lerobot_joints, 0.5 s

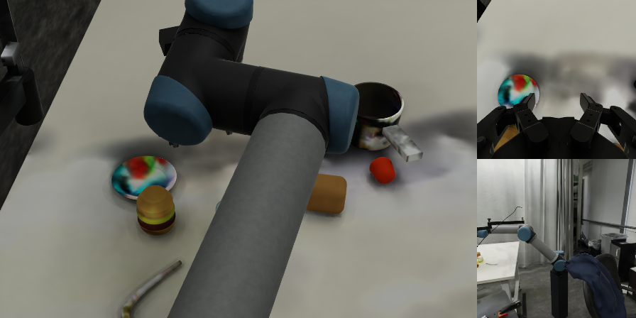R joints -126 -45 44 -104 -78 -37, 798 -345 884, 33 1 -94, 5 -100 0, 75. Camera 15 -147 1561, 71 -23 -67, -31 -95 0
{"j1.pos": -125.6, "j2.pos": -45.4, "j3.pos": 44.1, "j4.pos": -104.0, "j5.pos": -78.2, "j6.pos": -36.8, "grip.pos": 88}

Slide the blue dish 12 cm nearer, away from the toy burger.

{"j1.pos": -125.5, "j2.pos": -45.1, "j3.pos": 44.1, "j4.pos": -104.0, "j5.pos": -78.3, "j6.pos": -36.8, "grip.pos": 88}
